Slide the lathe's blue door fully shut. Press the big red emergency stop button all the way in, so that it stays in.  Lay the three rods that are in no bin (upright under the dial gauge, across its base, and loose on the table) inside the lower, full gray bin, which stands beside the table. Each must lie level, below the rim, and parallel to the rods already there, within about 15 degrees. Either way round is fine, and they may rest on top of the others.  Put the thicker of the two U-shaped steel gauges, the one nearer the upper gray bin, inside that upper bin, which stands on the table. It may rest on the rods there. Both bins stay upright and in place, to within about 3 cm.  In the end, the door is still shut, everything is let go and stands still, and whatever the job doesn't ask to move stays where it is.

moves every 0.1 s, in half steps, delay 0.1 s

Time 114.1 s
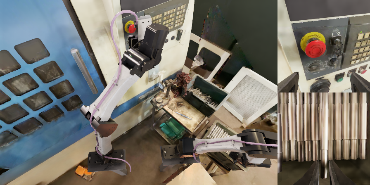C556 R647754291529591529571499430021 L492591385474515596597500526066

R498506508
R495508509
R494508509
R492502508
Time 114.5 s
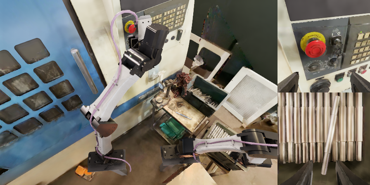C556 R648754290531591528571498430029 L492591385474515596597500526066

R490496508
R486466515499500502500
R480436520499504504500
R449436553497520505500
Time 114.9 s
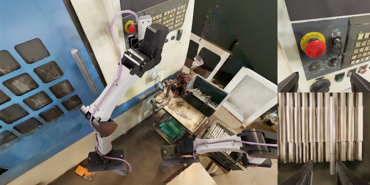C556 R647752291530591528571499429029 L492591385474515596597500526066

R424452583494536509500
R396484605494550515500
R394500604493562517500
R407490591493570513500
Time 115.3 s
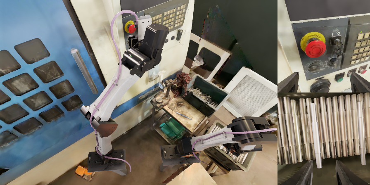C556 R631747308525594522561502420029 L492591385474515596597500526066

R422474585492576508500
R425466586492578506507
R416470583494580509507
R401490577494582515507
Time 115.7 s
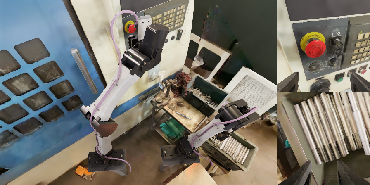C556 R618743328525596513536503407036 L492591385474515596597500526066

R390506570493582519500
R391518568493582519505
R400524573493582517500
R399528570493582519500
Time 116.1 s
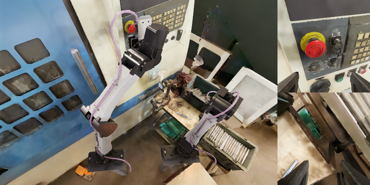C556 R601744345518598506506506400041 L492591385474515596597500526066

R398524566492580521500
R402510559493574519500
R407502554493570517500
R417504538493560517500
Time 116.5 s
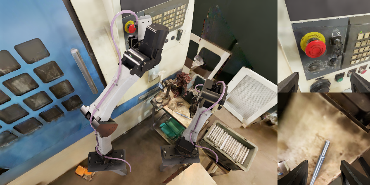C556 R587745361510599504474507404041 L492591385474515596597500526066

R427510524492552514500
R450522503489540511500
R465530491489528510500
R480526482490518506500
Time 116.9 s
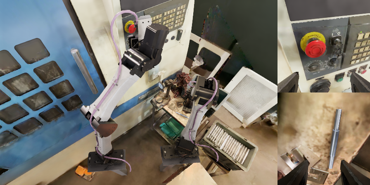C556 R579746368505600504456506410041 L492591385474515596597500526066

R487520478491510504500
R490512483492504500500
R492510483492502500500
R492510483492500500500
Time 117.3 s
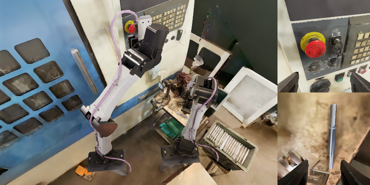C556 R578748368503600502450504413041 L492591385474515596597500526066

R492508483492498500500
R492508483492498500500
R492508483492498500500
R492508483492498500500
R493508481492498500500
R493508481492498500500
R493508481492498500500
R492508483492498500500
R492508483492498500500
R492506483492498498500
R494506484494498498500
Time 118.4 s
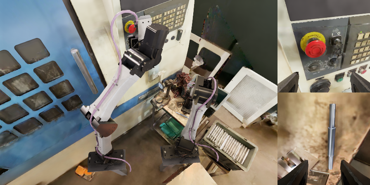C556 R578748367503600502450503413041 L492591385474515596597500526066

R496504484494498498500
R496506484494498498500
R496506484494498498500
R496506484494498498500
R496506484494498498500
R496506484494498498500
R496506484494498498500
R498506483494500498500
R500504485494500498500
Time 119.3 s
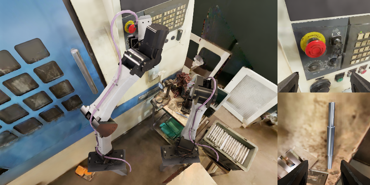C556 R577749367503600501451503413041 L492591385474515596597500526066

R501502490
R502502492
R502502492
R501508490
R501514488
R501536488
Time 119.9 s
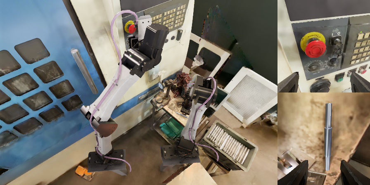C556 R577749366503600500451501413041 L492591385474515596597500526066

R503556488
R506560493
R509552498
R511534507505500497500
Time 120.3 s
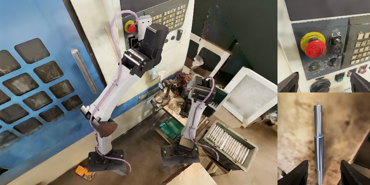C556 R576759363502600497451498413041 L492591385474515596597500526066

R513522512505500495500
R513516512505500495500
R511516511505500497500
R512512509
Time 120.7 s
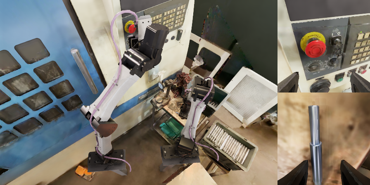C556 R576762363502600497451499413041 L492591385474515596597500526066

R512510509
R511506511503500497460
R511506511503500497460
R511508507503500497481
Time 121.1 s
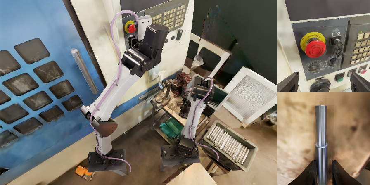C556 R576763363503600498451500413013 L492591385474515596597500526066

R509506505502500499487
R509506505502500499487
R509506505502500499487
R509506505
R509506505
R509500505
R509494506
R509458505
R511424505503498497490
R542402476502478494490
R576390454504460493490
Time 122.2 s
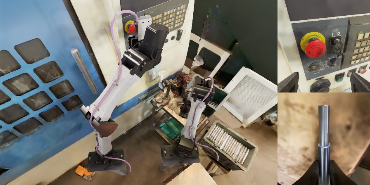C556 R576757362503600498453499412014 L492591385474515596597500526066

R609414424503444490490
R621440402499432489490
R620456399497420489490
R620460408499414487490
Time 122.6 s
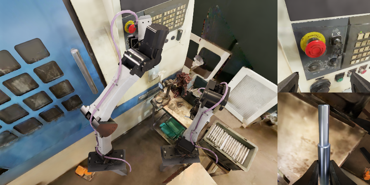C556 R593747346504600499473500404014 L492591385474515596597500526066

R627460418503410488490
R633464421506408487490
R634472424505406489490
R638478431506404491490
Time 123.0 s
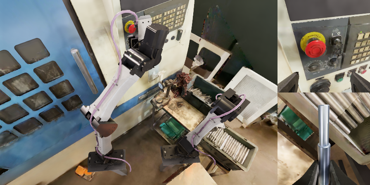C556 R611745328506600499507498400014 L492591385474515596597500526066

R639480436504404493490
R631488434501406496490
R613486435499412502490
R601482438499418504490
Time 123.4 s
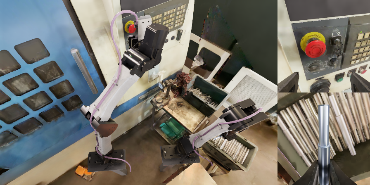C556 R634743315509600501544497410014 L492591385474515596597500526066

R581490451500430506490
R566498462500442506490
R537512479502458507490
R517520490505470505490
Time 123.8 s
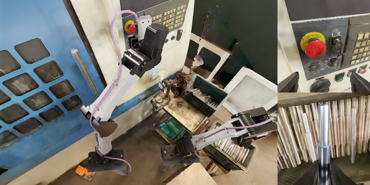C556 R647744306507600500566495425014 L492591385474515596597500526066

R506514502506480502490
R511504507506488500490
R516494510507494496490
R518490509509496496490
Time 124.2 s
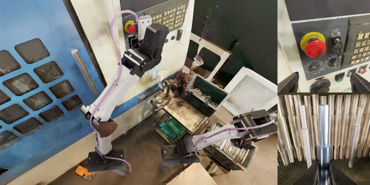C556 R645747305504600499571497430014 L492591385474515596597500526066

R518490509509498496490
R518490509509498496490
R518490511507498496490
R518490511507498496490
R518490509507498496490
R518490509507498496490
R518490509507498496490
R518490509507498496490
R519490507507498496490
R519490507507500496490
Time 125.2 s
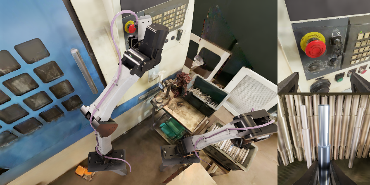C556 R645747306504600500572497431014 L492591385474515596597500526066

R516492508507498496490
R513494507507500498490
R511494507507500498490
R511494507507500498490
R511494507507500498490
R511494507505500497490
R511494505505500497490
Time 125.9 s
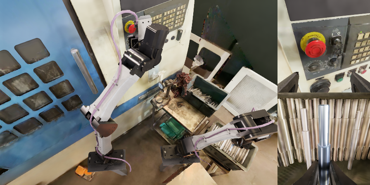C556 R646747306504600501572498431014 L492591385474515596597500526066

R511494505505500497490
R511494505505500497490
R511494505505500497490
R511494505505500497490
R511494505
R509494505
R506496502
hold
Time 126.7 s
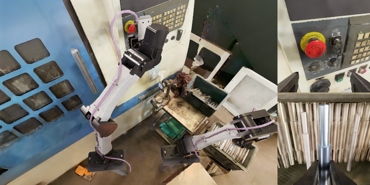C556 R647746307505600502572498431014 L492591385474515596597500526066

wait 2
R503506497
R503514495
R505540491
R506562487
R507570489
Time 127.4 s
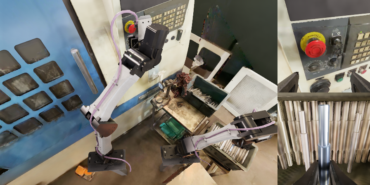C556 R647751306504600503572499431014 L492591385474515596597500526066

R508564494
R513544499
R516528502502498492490
R515516504502498492490
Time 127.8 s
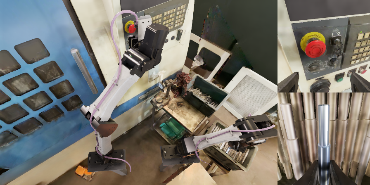C556 R646760304503600502572500431014 L492591385474515596597500526066

R512510503
R506508502501500496517
R504506501501500498517
R502504501501500498515
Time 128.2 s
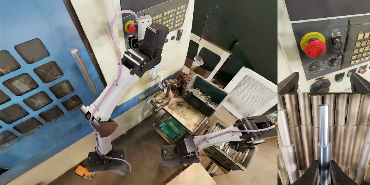C556 R648761305505600503572499431029 L492591385474515596597500526066

R500506500
R496506499
R496506499
R496500499
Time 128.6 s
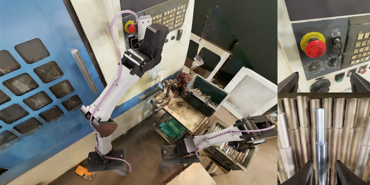C556 R648761305505600503572498431029 L492591385474515596597500526066

R494494498
R491462502
R488430507502498501500
R459408537510490494500
R433398567518482488500
R406422595525474484500
R401448616530470481500
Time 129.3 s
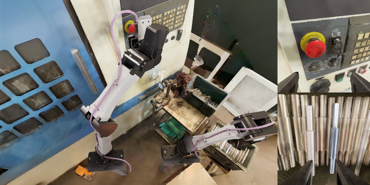C556 R638747311507599509576501435029 L492591385474515596597500526066

R404466621533470478512
R410468621533472476512
R418470623536474472519
R423472626537478470513
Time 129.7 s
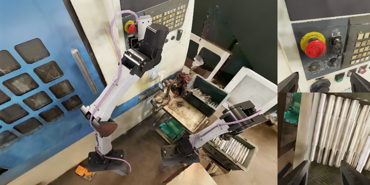C556 R618745328509597524587504451047 L492591385474515596597500526066

R422484628539480471519
R422490628540480473513
R424494629544482474516
R426498631545482477510
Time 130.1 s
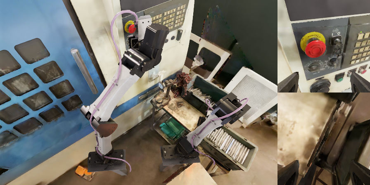C556 R602745346513591540594501467070 L492591385474515596597500526066

R417506625546482483505
R414504620545482485500
R418494613547484486500
R424486606547486488500
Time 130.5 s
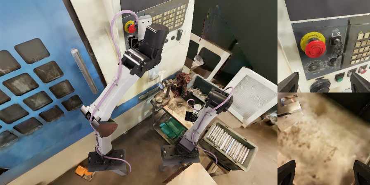C556 R584751363509583555598501482075 L492591385474515596597500526066

R444482595542492488500
R459484582537496491500
R484486568529502493500
R500490556522504494500
